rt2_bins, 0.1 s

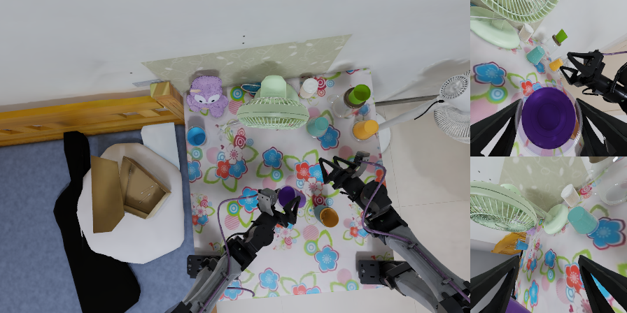R 382 -80 167, 74 54 -41, 11 -69 -71, 83. L 268 55 167, 70 -62 -34, -25 -67 70, 77. Camera 329 162 1057, 7 7 -99, 1 -100 -7

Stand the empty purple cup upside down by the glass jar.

0 121 128 131 142 131 129 17 133 126 131 115 133 130 42
